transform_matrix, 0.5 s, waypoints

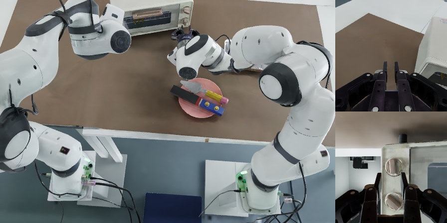R 630 -48 89, 93 2 -37, -2 100 1, 32. L 513 324 233, 68 47 -56, 57 -82 0, 15. Camera -223 -1 1111, 38 1 -92, 7 -100 2
right matrix: -0.368 -0.016 0.930 0.630 0.005 1.000 0.019 -0.048 -0.930 0.011 -0.367 0.089; gripper: 0.032
left matrix: 0.464 0.570 0.679 0.513 0.322 -0.822 0.470 0.324 0.825 0.001 -0.564 0.233; gripper: 0.015

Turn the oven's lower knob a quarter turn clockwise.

right matrix: -0.368 -0.018 0.930 0.630 0.005 1.000 0.021 -0.048 -0.930 0.012 -0.368 0.089
left matrix: 0.469 0.574 0.671 0.484 0.334 -0.819 0.467 0.356 0.817 0.005 -0.576 0.250; gripper: 0.016
